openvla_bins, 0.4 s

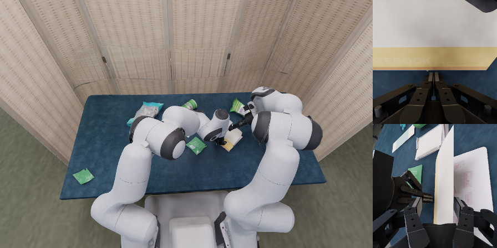R 283 25 1270, -74 45 50, 50 -14 85, 51. L 192 117 1300, 5 50 86, 73 57 -38, 1. Camera 1165, 2 -56 -83

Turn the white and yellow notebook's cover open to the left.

122 131 122 116 123 105 153 128 128 128 128 128 128 0
